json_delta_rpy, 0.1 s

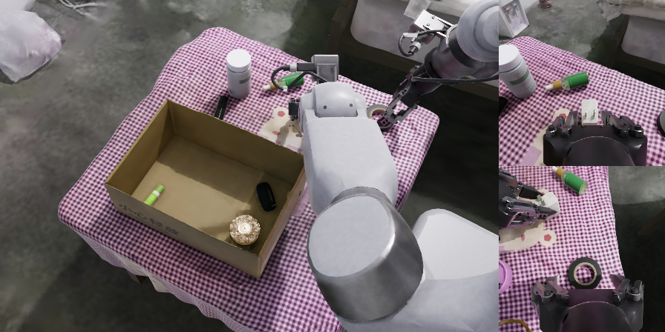R 382 -221 40, 35 1 -94, 0 -100 -1, 86. L 526 -151 31, 35 -54 -77, -84 -55 0, 38. Camera 284 457 869, 27 -43 -86, -85 -53 0

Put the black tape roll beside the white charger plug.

{"right": {"position": {"x": 1.6, "y": 0.0, "z": -3.5}, "grip": 1.00}, "left": {"position": {"x": -2.5, "y": 5.6, "z": 14.9}, "rotation": {"roll": -0.2, "pitch": 0.3, "yaw": 0.4}, "grip": 0.44}}
